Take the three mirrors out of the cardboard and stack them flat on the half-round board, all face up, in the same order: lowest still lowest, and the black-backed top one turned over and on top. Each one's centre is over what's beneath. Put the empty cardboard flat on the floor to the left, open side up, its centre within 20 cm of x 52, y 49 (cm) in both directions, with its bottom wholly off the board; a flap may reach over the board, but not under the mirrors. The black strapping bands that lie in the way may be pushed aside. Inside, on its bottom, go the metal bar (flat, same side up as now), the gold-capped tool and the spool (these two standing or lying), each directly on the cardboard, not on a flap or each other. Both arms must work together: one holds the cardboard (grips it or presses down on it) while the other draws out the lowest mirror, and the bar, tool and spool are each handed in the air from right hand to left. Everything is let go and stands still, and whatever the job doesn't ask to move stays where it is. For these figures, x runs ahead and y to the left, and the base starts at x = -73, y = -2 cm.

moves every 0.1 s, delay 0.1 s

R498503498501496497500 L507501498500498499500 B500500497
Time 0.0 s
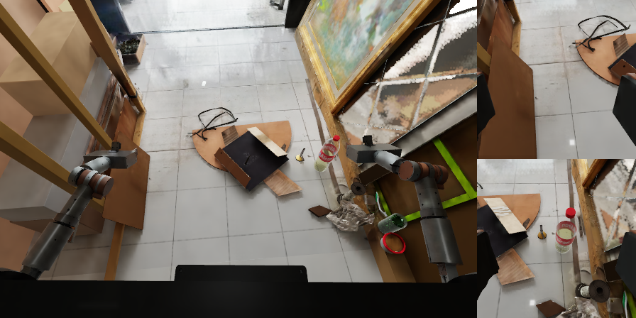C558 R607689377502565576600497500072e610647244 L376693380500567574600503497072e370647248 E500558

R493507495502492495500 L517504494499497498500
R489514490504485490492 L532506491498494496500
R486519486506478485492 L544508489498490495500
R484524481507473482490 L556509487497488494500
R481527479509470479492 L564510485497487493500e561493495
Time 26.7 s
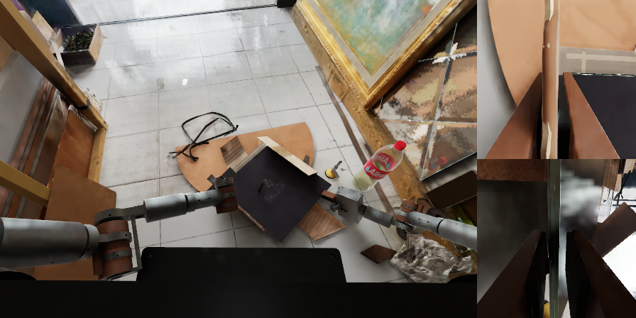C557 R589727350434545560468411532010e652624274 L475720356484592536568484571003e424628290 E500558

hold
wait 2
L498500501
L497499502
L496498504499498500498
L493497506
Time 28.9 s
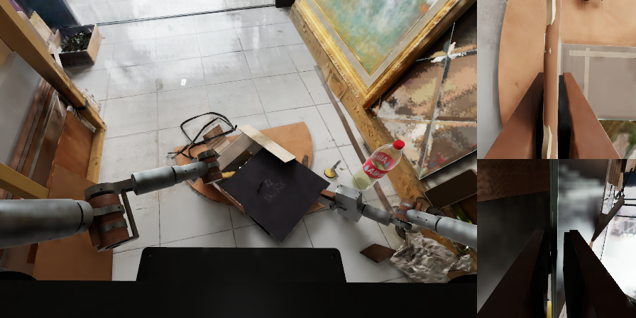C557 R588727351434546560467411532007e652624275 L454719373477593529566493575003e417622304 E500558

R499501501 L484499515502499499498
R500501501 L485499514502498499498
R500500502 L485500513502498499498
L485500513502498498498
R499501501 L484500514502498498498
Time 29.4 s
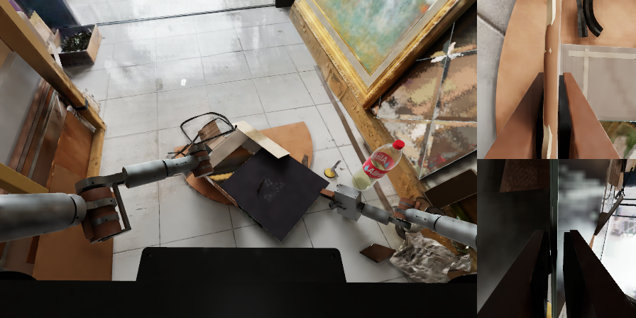C557 R588727352434546560467411532007e651624276 L447719381479593531567491574003e411621307 E500558

L484500514502498498498
R499501501 L484499513502498498498
R499501501 L485499513502498498498
R500500501 L485500514502498499498
R500500501 L484500513503499499498
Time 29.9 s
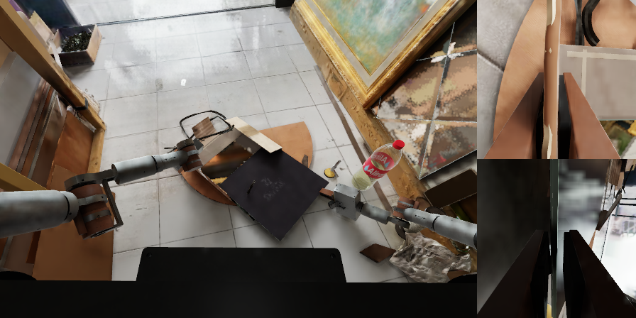C557 R587727353434546560467411532007e650624277 L439719388481592534565486574003e405621309 E500558

R499501501 L485500513503499498498
R499501501 L484501513
R499501501 L484499513502499499498
R500501501 L484499513502499498498
R500501501 L484500513502499498498
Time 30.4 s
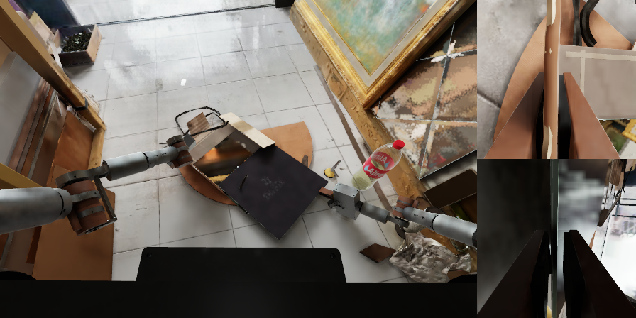C557 R587727353434546560467411532007e650624277 L431719395483591537565482574003e400620311 E500558

R500501501 L485500514502499498498
R500501501 L485500513502499498498
L484499513
R500500501 L484500513502499499498
L485499514503499498498
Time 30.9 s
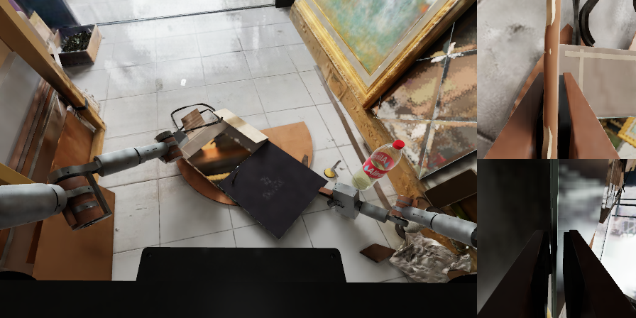C557 R586727354434546560467411532007e649624277 L423719401486591540564478573003e396619313 E500558

L485499513502499498498
L486500512502499499498
L487500511502499499498
L490499508
L494499506
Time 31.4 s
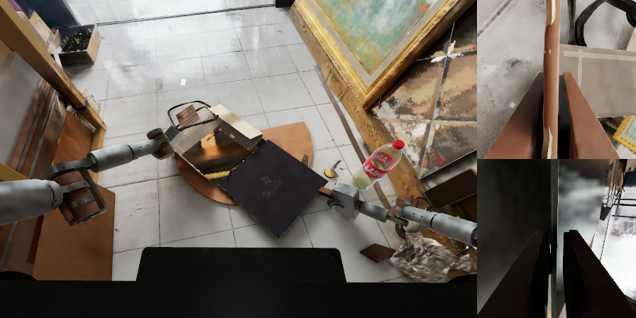C557 R586727354434546560467411532007e649624278 L416719407488590543564474573003e393617315 E500558

L498500503
hold
hold
hold
L500500501501499499514
